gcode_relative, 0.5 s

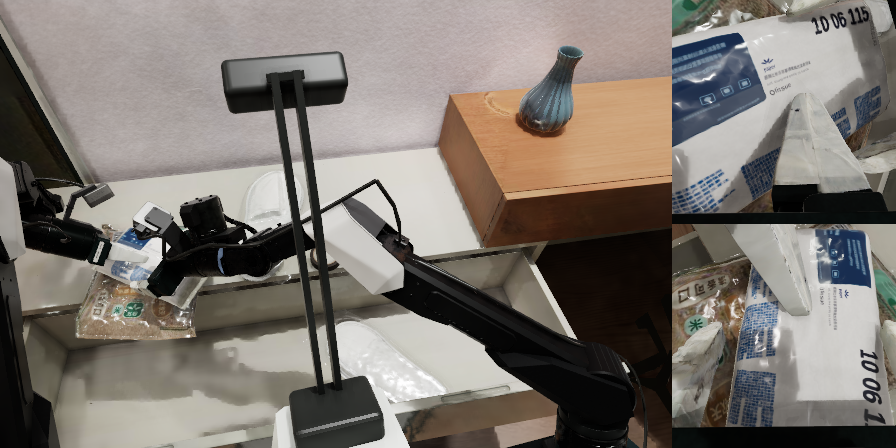R 386 245 354, 49 73 -47, 83 -55 0, 101. L 400 272 355, -3 -77 -63, -73 -41 54, 0. Camera -119 29 987, 63 -14 -77, -22 -97 0

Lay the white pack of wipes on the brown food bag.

T1 G91 G1 X-0.1 Y-1.0 Z1.5
T2 G91 G1 X0.3 Y0.4 Z0.7
